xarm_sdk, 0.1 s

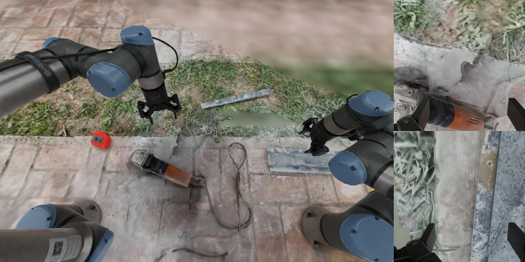R 328 -442 76, 0 0 -100, -100 -3 0, 82. L 370 151 176, -25 -7 -97, 26 -96 0, 87. Camera 72 11 744, 41 2 -91, 3 -100 -1
right.set_servo_cartesian([327.9, -442.5, 75.7, -180.0, -0.2, -88.0])
right.set_gripper_position(796)
left.set_servo_cartesian([369.9, 150.9, 175.6, -180.0, 15.1, 15.4])
left.set_gripper_position(847)

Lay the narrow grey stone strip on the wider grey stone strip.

right.set_servo_cartesian([376.4, -395.7, 77.9, -180.0, -0.1, -85.5])
right.set_gripper_position(791)
left.set_servo_cartesian([369.8, 151.0, 175.5, -180.0, 15.2, 15.4])
left.set_gripper_position(849)
